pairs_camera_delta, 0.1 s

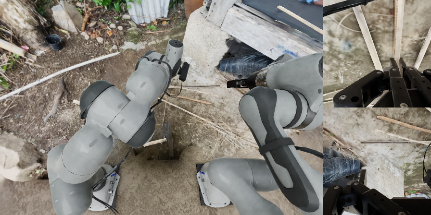R 336 -97 622, -2 -6 100, -100 3 -2, 88. L 40 -159 971, -8 42 91, -28 86 -42, 7. Camera 903, 2 -44 -90

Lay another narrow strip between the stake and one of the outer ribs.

L: position x=+38 y=+10 z=+40 rotation rx=-0.4 ry=-5.0 rz=-9.0 grip=-7
